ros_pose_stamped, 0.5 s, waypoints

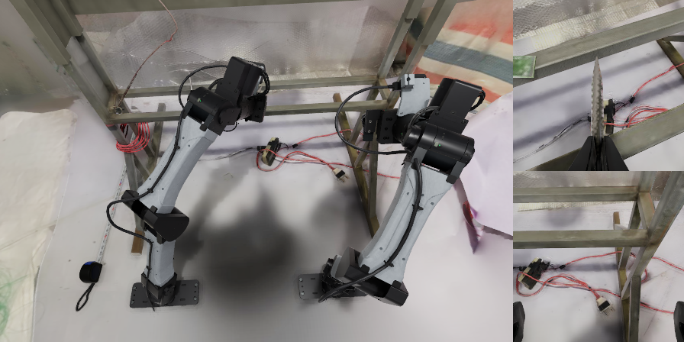R 285 -339 440, 82 0 -57, 0 -100 0, 98. L 408 -39 384, 72 -27 -63, -34 -94 1, 7. Camera -138 -32 927, 52 -1 -85, -4 -100 -2
right_pose: {position: {x: 0.2853, y: -0.3388, z: 0.4397}, orientation: {x: 0.887, y: 0.000, z: 0.462, w: 0.001}}
right_gripper: {position: 0.0980}
left_pose: {position: {x: 0.4082, y: -0.0388, z: 0.3837}, orientation: {x: 0.890, y: -0.156, z: 0.421, w: 0.081}}
left_gripper: {position: 0.0067}

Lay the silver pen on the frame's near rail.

right_pose: {position: {x: 0.2853, y: -0.3384, z: 0.4398}, orientation: {x: 0.889, y: 0.001, z: 0.459, w: 0.003}}
right_gripper: {position: 0.0982}
left_pose: {position: {x: 0.4139, y: -0.0360, z: 0.3680}, orientation: {x: 0.886, y: -0.157, z: 0.429, w: 0.079}}
left_gripper: {position: 0.0000}
